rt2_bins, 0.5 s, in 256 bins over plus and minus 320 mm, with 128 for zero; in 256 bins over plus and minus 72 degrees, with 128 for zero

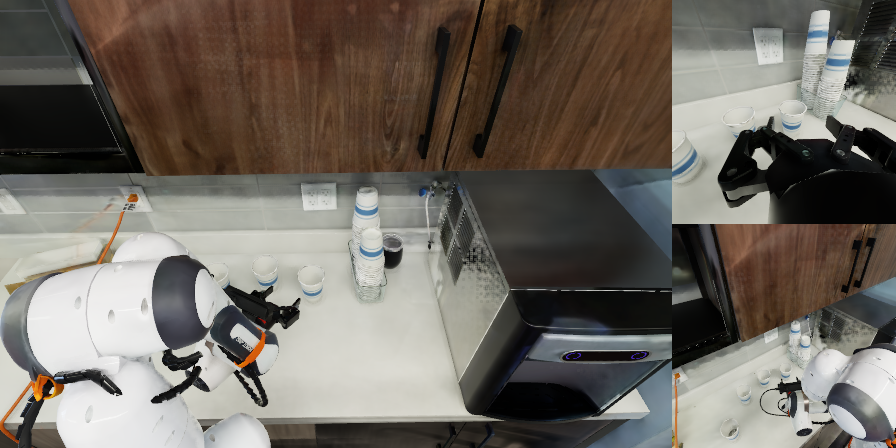R 500 -83 175, 84 -47 -28, -49 -87 0, 89. Camera -125 -215 1043, 72 -2 -69, -3 -100 -1

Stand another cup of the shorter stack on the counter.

0 128 128 128 128 128 128 0
